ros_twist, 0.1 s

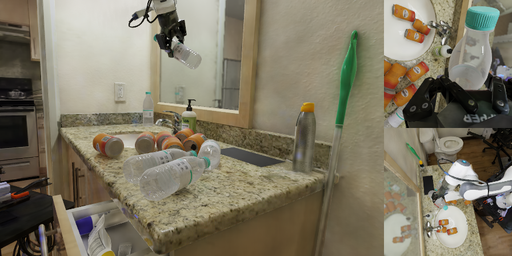R 571 -408 370, 61 2 -79, 76 -30 57, 62. Camera -294 -838 211, 92 38 -15, 38 -92 3

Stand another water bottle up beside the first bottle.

twist: {linear: {x: -0.005, y: -0.006, z: -0.001}, angular: {x: -0.01, y: 0.02, z: -0.04}}
gripper: {position: 0.023}
